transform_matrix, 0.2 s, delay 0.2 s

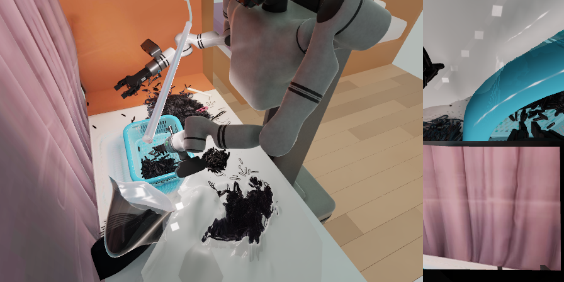R 417 -338 132, 92 23 -30, 24 -97 0, 62. L 344 -70 30, 19 -67 -72, 98 14 12, 13. Camera 432 568 707, -29 -63 -72, -91 41 1
right matrix: 0.295 0.244 0.924 0.417 0.075 -0.970 0.233 -0.338 0.953 0.000 -0.304 0.132; gripper: 0.062
left matrix: -0.022 0.982 0.186 0.344 0.732 0.143 -0.666 -0.070 -0.681 0.121 -0.722 0.030; gripper: 0.013

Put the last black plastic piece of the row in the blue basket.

left matrix: -0.022 0.983 0.184 0.338 0.732 0.141 -0.666 -0.068 -0.681 0.120 -0.723 0.044; gripper: 0.012
